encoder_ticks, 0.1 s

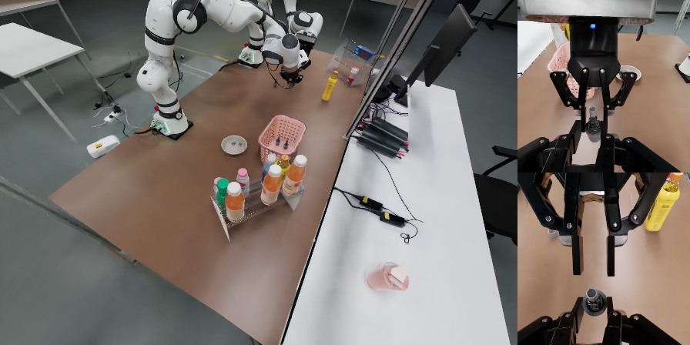R joints 21 24 16 -102 37 140 -84, 530 -23 247, -4 57 -82, 100 7 0, 32. L joints -25 18 -14 -110 -73 141 107, 530 18 295, 4 -82 -57, -100 -6 2, 28. Camera 844 -1156 876, -22 55 -81, 88 46 7
2292,2325,2233,882,2472,3643,1092,32,1769,2254,1893,798,1223,3651,3263,28

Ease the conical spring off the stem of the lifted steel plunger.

2292,2325,2233,882,2472,3643,1092,0,1755,2278,1889,817,1218,3669,3264,28
